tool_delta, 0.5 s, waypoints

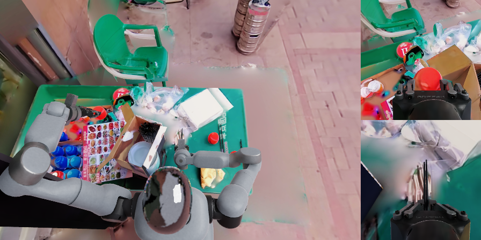R -11 1387 524, 0 82 58, 100 0 0, 11. L -479 1049 595, 19 84 51, 93 1 -36, 53. Camera 1417, -1 89 46, 100 1 0

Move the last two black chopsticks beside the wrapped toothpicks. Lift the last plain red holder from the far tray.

R490501513498500502512 L523616500481500529459
